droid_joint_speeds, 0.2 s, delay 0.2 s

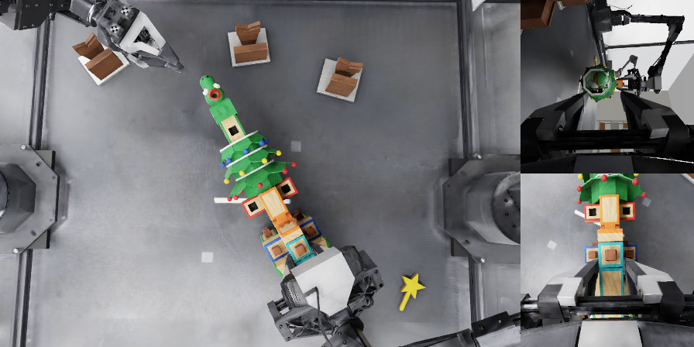R joints 31 8 17 -40 71 106, -78 -81 147, 51 29 -81, 50 -87 0, 31. L joints 65 25 28 -82 87 57, 227 129 134, -49 -87 -11, -12 -6 99, 46. Camera -7 -11 712, 9 -1 -100, 2 -100 1

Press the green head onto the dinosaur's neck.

[0.00, 0.01, -0.02, 0.00, 0.01, -0.01, 1.00, -0.03, 0.07, -0.04, -0.02, 0.01, -0.01, 0.19]
